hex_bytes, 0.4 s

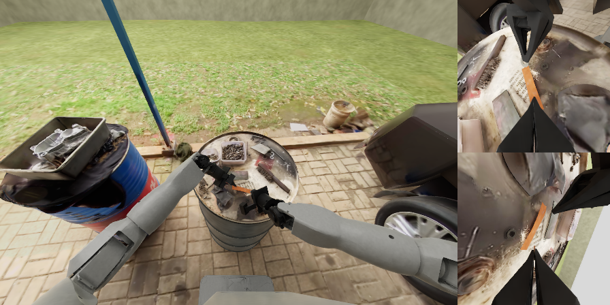R 119 679 321, -31 66 69, -27 -75 60, 2. L 31 682 360, 72 67 -21, -52 32 -79, 0. Base. Head 0 50. Camera 720, 0 77 64, 100 0 0

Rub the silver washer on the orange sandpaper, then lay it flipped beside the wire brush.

7E18377FF7D27EE803FFF800800800800800800FFF800800800800800
